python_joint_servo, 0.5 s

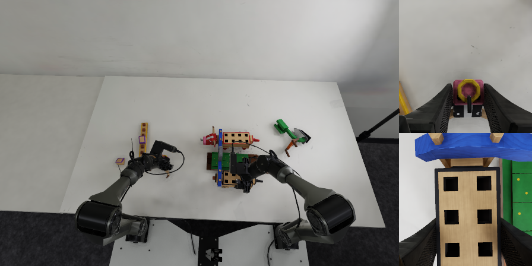R joints 27 86 -42 27 43 -79, 206 -111 66, 1 34 -94, 100 -3 0, 63. L joints -9 80 -32 -27 20 36, 287 221 68, 46 -20 -87, -38 -93 1, 35. Camera -81 34 996, 48 3 -88, 4 -100 -1
right.servo_j([0.476, 1.509, -0.738, 0.468, 0.750, -1.384])
right.gripper.move(0.063)
left.servo_j([-0.157, 1.389, -0.560, -0.479, 0.344, 0.636])
left.gripper.move(0.035)

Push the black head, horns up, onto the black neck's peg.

right.gripper.move(0.022)
left.servo_j([-0.124, 1.287, -0.599, -0.550, 0.546, 0.390])
left.gripper.move(0.000)
